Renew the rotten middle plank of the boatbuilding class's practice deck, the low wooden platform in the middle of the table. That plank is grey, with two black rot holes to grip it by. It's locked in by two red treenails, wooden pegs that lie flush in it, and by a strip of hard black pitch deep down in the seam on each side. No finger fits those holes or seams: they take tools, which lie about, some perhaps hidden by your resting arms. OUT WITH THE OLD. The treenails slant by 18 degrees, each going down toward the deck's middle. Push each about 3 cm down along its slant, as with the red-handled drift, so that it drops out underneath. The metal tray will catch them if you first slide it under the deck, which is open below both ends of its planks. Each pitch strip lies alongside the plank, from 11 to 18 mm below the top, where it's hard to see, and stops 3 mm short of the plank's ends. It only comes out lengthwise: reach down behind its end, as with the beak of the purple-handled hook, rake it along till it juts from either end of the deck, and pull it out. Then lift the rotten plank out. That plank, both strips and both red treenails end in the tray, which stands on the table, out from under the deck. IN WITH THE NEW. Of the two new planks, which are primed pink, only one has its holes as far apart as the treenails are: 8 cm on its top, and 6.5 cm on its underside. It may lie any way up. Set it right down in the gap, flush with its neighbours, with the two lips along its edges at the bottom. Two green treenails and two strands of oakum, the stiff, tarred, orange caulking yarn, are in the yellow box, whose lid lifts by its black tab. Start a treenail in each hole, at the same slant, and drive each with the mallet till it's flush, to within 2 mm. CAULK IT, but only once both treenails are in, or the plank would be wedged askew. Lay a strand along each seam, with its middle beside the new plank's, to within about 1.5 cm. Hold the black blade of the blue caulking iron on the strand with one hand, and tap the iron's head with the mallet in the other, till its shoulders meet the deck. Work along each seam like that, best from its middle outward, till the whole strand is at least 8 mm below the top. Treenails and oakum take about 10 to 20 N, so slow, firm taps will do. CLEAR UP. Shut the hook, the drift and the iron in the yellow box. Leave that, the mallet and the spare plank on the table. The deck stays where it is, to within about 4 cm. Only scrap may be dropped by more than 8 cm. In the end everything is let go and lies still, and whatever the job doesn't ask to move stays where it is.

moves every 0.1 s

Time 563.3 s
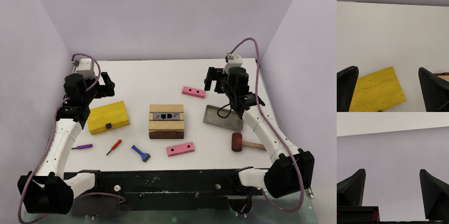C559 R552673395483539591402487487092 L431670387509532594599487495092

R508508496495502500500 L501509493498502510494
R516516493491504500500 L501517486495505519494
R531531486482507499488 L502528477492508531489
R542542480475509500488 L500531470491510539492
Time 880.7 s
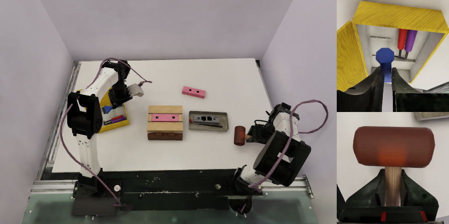C559 R598725347499600507516493599025 L433718386489599499540503408014

R499526477484504499490 L472534497489510514490
R496523481488503501490 L481528493493506509490
R494520482490502501490 L486529489494504506490
R496515485491502501490 L488529486492503505490
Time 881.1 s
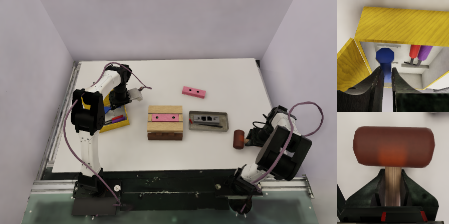C559 R598730345500600501517499598025 L430725389483598499535505406014

R497513485492503501490 L489526485492502504490
R495510484491503502490 L490521485492502504490
R494508483491502502490 L490518484492502504490
R493506482491502503490 L490514482491502504490
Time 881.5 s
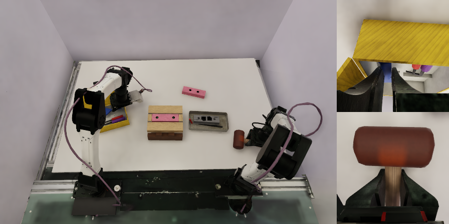C559 R599732346501600502518497598025 L430729390482598500534506406014

R493506482491502503490 L489512481491502504490
R492505482491502503490 L490510480491502504490
R492505482490502503490 L490508480491502504490
R493504483491502503517 L490507480491502504490
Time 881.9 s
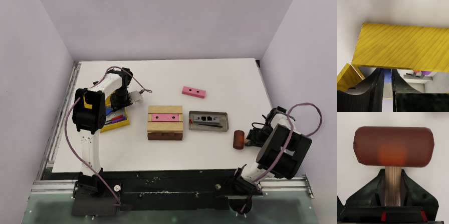C559 R599733345501600501519498598025 L430731390482598500534506406014

R493503484492502503517 L490507480491502504490
R493501486493501503517 L490506482491501503490
R495501490496500502500 L493503486493501502490
R498500494 L495500491495500501490
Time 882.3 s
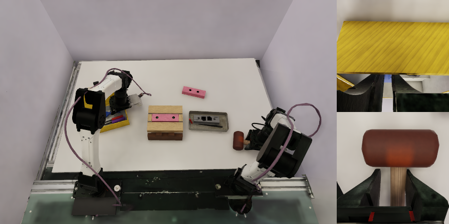C559 R598733343499600497520503598042 L428732386480598494533501405014

R498501495 L497500494497500501490
R498501495 L499500496
R498501495 L500501498499500500514
R499501496 L500501500500500500511
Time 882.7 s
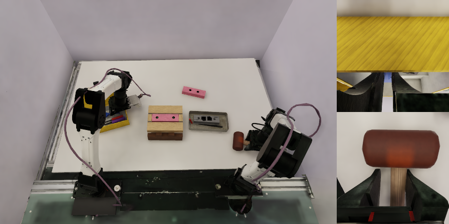C559 R597733342499600496520504598042 L427732385479597492532499405019

R500500498 L500501500500499500510
hold
hold
hold
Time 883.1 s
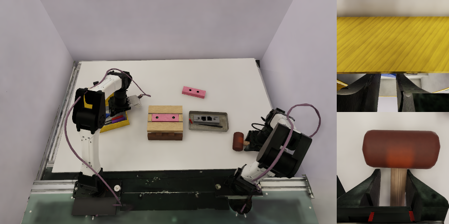C559 R597733342498600495520505598042 L427732385479597492533499405024

hold
hold
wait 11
R500488501 L505486502
R499476501 L510472503501502500500
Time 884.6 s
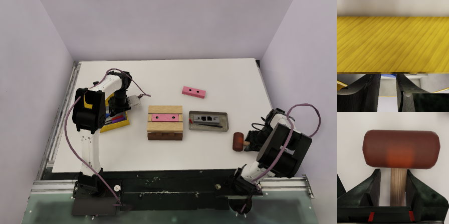C559 R597733341498600494519506598042 L427732385479597491533499406024

R499461501 L512454497501503499500
R500450504 L514441492501504498500
R500445504 L508426478504504493500
R499446503 L505411471509503488500
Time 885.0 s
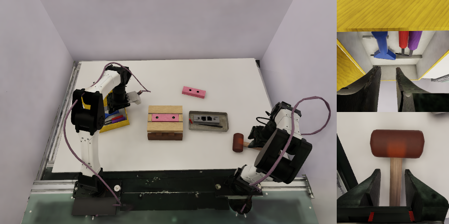C559 R598720341499600494519506598042 L428720383480598492533499406024

R497454501 L500400487517498482511
R496462500 L496400503521494478511
R496475500 L486415527520493480516
R497485502 L481429542520494483508
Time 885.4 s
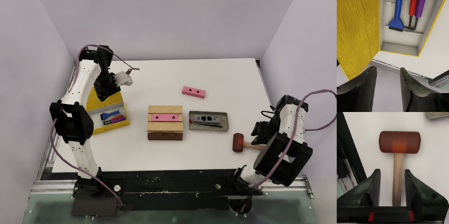C559 R597710340498600492519509598042 L424689387497599515542515411039

R499491504503500499500 L480463545513503496506
R500493507504500498500 L480495544506510507500
R502493509505500498500 L486520533500512511500
R502493511506500498500 L488525527499511512500
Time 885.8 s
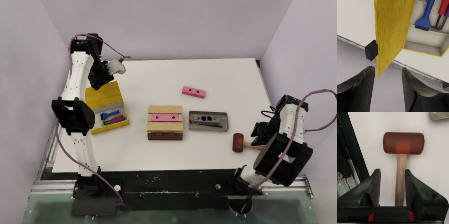C559 R597710339497600490519510598042 L417688398496598520539520410042

R502494510505500498500 L493510520503509508500
R501495508504500498500 L497500515505506505500
R500498507503500499500 L499497511505505503500
R501500505 L500497508504504502500
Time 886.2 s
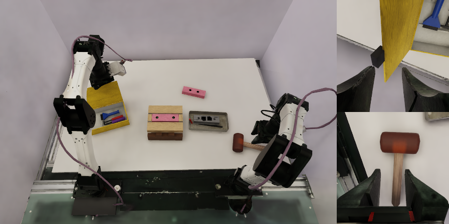C559 R597708341499600493518507598042 L416690401493598521535522409042

R501501504 L501497507503503502500
R501501503 L501496506504503502500
R500500502 L501495505503502501500
R500500501 L502496504503502501500
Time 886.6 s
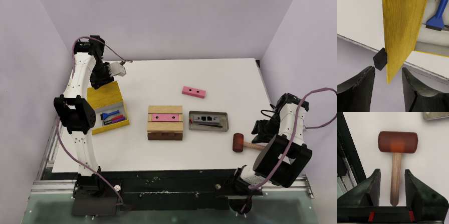C559 R597708341500600494518506598042 L416691402492597522533523409042

L502494502
L502494501
L500495499
L500495498
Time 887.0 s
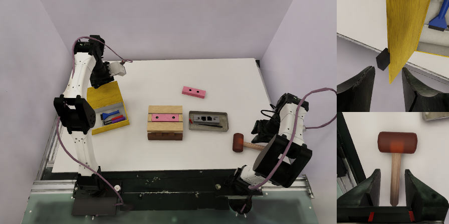C559 R597708342499600495518505598042 L415691403491597523532525409042

L501495498
L500496498
L500497498
L500499498
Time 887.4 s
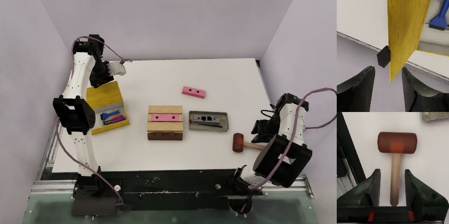C559 R597708342499600495518505598042 L415689403491597524532526409042

hold
hold
hold
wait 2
L500509502
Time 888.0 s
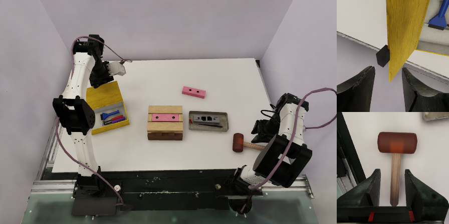C559 R597708342499600495518505598042 L415689402491597524532525409042

L499517505
L499524507
L498524510
L499515509
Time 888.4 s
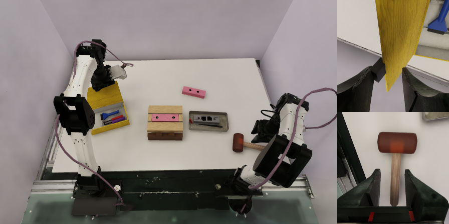C559 R597708342499600495518505598042 L415697403491597521532523408043

L500506508
L506494498506500500500
L510489488509501501500
L513486474512501503500
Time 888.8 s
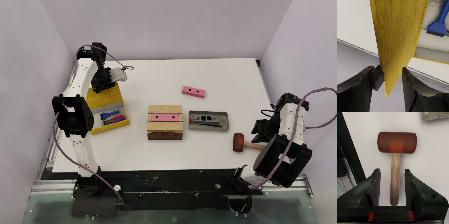C559 R597708342499600495518505598042 L415698400490597524531526409043

L516482469516500504500
L517487468518499504500
L516494471519498504500
L514503474519497504500
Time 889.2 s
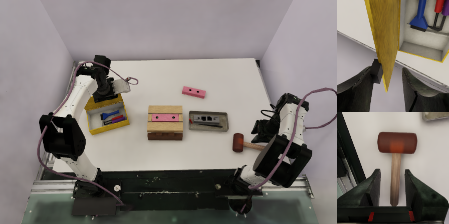C559 R597708342499600495518505598042 L421695385487592537527539412043

L513507475519497504500
L513510477520497504500
L513512477520496504500
L512515479521496504500
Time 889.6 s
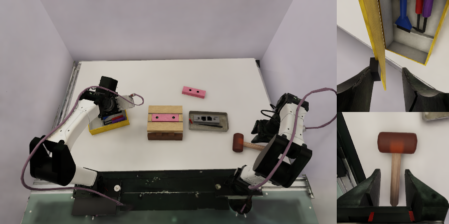C559 R597708342499600495518505598042 L426700372483585550523553418043

L511518482521495503500
L509523486521495503500
L508527491522494503500
L506529497522494503500
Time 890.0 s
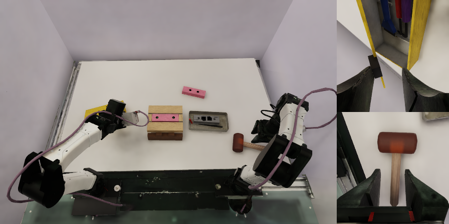C559 R597708342499600495518505598042 L429711363479576561519565426043

L505529502522494502500
L503522509521494501500
L503515513521495500500
L503510516518495499500
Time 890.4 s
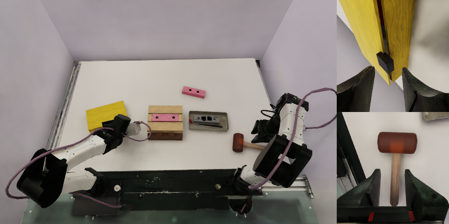C559 R597708342499600495518505598042 L429721361475567570517574435043

L504508515516496499500
L504502513512497499500
L504498511509497499500
L503495509507497499500
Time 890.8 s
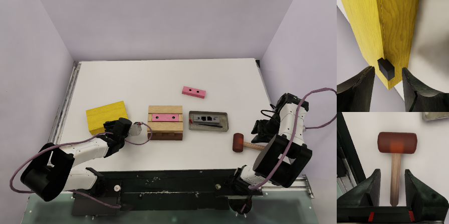C559 R597708342499600495518505598042 L429723362475561575518580442043

L502496507505498500500
L501498505503498500500
L501500504
L500500503
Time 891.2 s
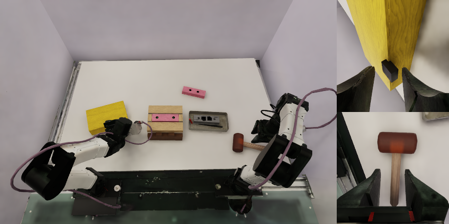C559 R597708342499600495518505598042 L429723363474559576518581444043

L501500503
L501498502
L501498502
L501498501
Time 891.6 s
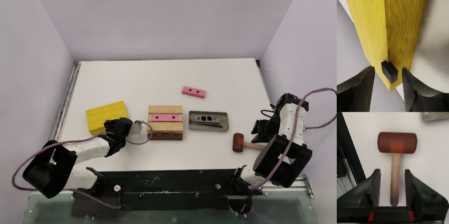C559 R597708342499600495518505598042 L429723364473558577518581445043

L501498501
L501498501
L501498501
L501498501
L501498501
L501498501
L504491491
L507484481
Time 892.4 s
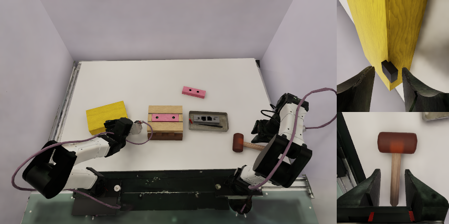C559 R597708342499600495518505598042 L430722363474558577519582445043

L509469473
L505460470
L499458470497497502500
L494461470495496504500
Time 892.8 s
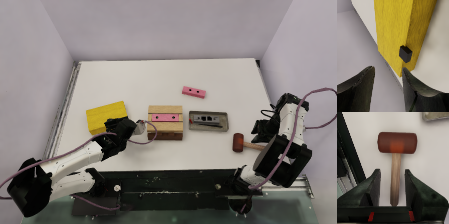C559 R597708342499600495518505598042 L437707357479555581522583449043

L490472472494496507500
L488480476493496508500
L487492482494496507500
L487498488495497506500
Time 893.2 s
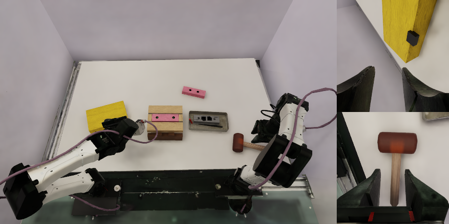C559 R597708342499600495518505598042 L436699352477557579521582447043

L489502492497497505500
L492502495498498504500
L494501497499499503500
L496501497
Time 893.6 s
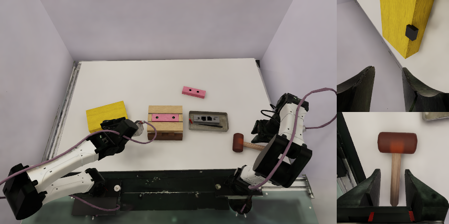C559 R597708342499600495518505598042 L435700351474558578520582446043

L497501498
L497501499
L498501499
hold
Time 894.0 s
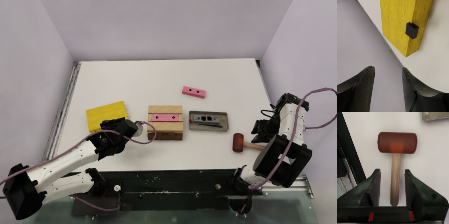C559 R597708342499600495518505598042 L434699351473557577519582446043

hold
hold
hold
hold
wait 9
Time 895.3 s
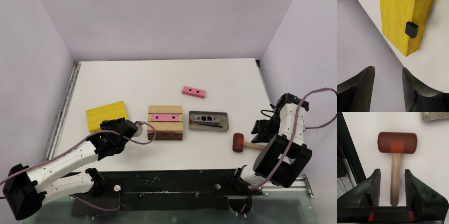C559 R597708342499600495518505598042 L434700351473558577519582446043

done
